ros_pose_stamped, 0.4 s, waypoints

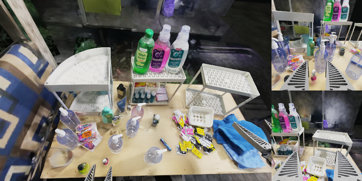R 359 -272 332, 93 -2 -36, -2 -100 2, 119. L 275 307 170, 89 -22 -39, -21 -98 6, 57. Camera 248 234 753, 56 -14 -82, -11 -99 10
right_pose: {position: {x: 0.3588, y: -0.2716, z: 0.3321}, orientation: {x: 0.824, y: 0.000, z: 0.567, w: 0.015}}
right_gripper: {position: 0.1187}
left_pose: {position: {x: 0.2749, y: 0.3072, z: 0.1698}, orientation: {x: 0.831, y: -0.074, z: 0.545, w: 0.082}}
left_gripper: {position: 0.0567}

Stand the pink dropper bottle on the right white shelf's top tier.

left_pose: {position: {x: 0.2517, y: 0.3254, z: 0.1060}, orientation: {x: 0.827, y: -0.116, z: 0.543, w: 0.083}}
left_gripper: {position: 0.0573}
